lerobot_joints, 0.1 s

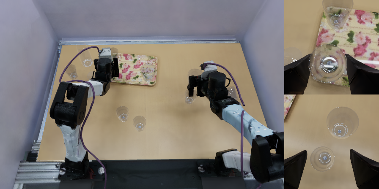R joints 12 70 37 6 0 1, 361 -228 138, 86 18 -48, 20 -98 -1, 82. L joints -15 113 62 26 -15 -7, 518 212 72, 91 4 -42, 5 -100 0, 62. Camera -160 36 972, 49 0 -87, -2 -100 -1
{"right_j1.pos": 11.9, "right_j2.pos": 70.3, "right_j3.pos": 37.1, "right_j4.pos": 5.6, "right_j5.pos": 0.2, "right_j6.pos": 0.6, "right_grip.pos": 99, "left_j1.pos": -14.9, "left_j2.pos": 112.9, "left_j3.pos": 62.0, "left_j4.pos": 25.7, "left_j5.pos": -15.4, "left_j6.pos": -6.9, "left_grip.pos": 75}

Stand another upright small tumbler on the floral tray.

{"right_j1.pos": 13.8, "right_j2.pos": 71.0, "right_j3.pos": 32.3, "right_j4.pos": 13.9, "right_j5.pos": 0.3, "right_j6.pos": 0.5, "right_grip.pos": 100, "left_j1.pos": -14.8, "left_j2.pos": 113.1, "left_j3.pos": 61.4, "left_j4.pos": 26.4, "left_j5.pos": -15.3, "left_j6.pos": -6.9, "left_grip.pos": 66}
